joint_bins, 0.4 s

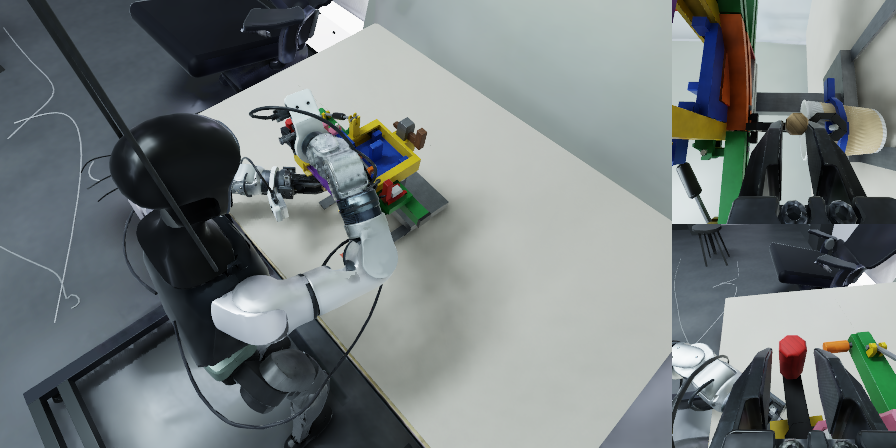R joints -90 -29 36 -3 81 57 4, 270 130 245, 18 90 -39, 98 -19 0, 28. L joints -8 43 -9 -16 50 -26 0, 290 64 112, 71 -71 1, 1 0 -100, 15. Camera -35 -357 824, 34 40 -85, 76 -65 0

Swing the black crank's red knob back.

128 128 128 128 128 128 128 86 115 131 122 140 124 114 129 31
